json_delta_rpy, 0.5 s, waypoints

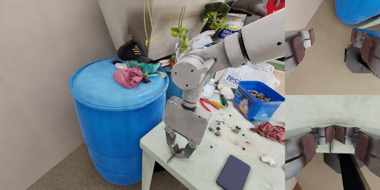R 420 -157 7, 2 -1 -100, -70 -72 -1, 13. L 267 511 272, 30 -2 -96, 0 -100 2, 102. Base. Camera 56 -1 578, 83 0 -56, 0 -100 0

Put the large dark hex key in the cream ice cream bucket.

{"right": {"position": {"x": -6.7, "y": 7.6, "z": 0.0}, "rotation": {"roll": 0.0, "pitch": 0.0, "yaw": -0.4}, "grip": 0.12}, "left": {"rotation": {"roll": 0.0, "pitch": -0.1, "yaw": 0.0}}}
